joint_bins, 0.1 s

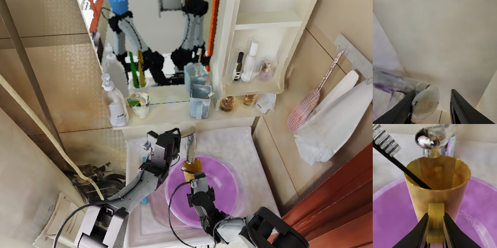R joints 37 94 24 45 30 9, 350 -92 79, 92 7 -38, 11 -99 7, 16. L joints -31 114 79 14 -9 -93, 517 -31 193, 88 -34 -34, 31 -13 94, 38. Camera -26 2 958, 61 -8 -79, -13 -99 0

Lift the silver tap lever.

128 128 128 128 128 128 0 128 128 128 128 129 128 96
